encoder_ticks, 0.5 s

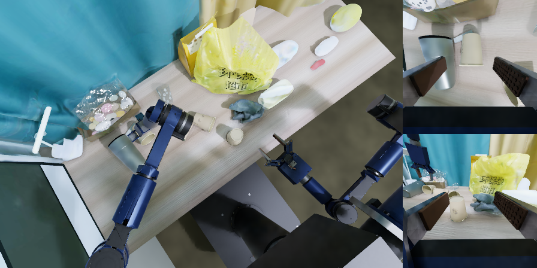R joints -89 70 -116 -86 96 101, 279 -212 132, 99 12 -10, 13 -99 0, 74. L joints -3 95 -37 -83 84 -60, 591 148 114, 21 27 -94, 7 -96 -26, 75. Camera 324 61 976, 14 -10 -98, -58 -81 0
1034,2850,723,1067,3145,3193,74,2014,3125,1631,1107,3004,1362,75

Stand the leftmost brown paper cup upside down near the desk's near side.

1034,2850,723,1067,3145,3193,75,2033,3064,1511,1165,2948,1281,75
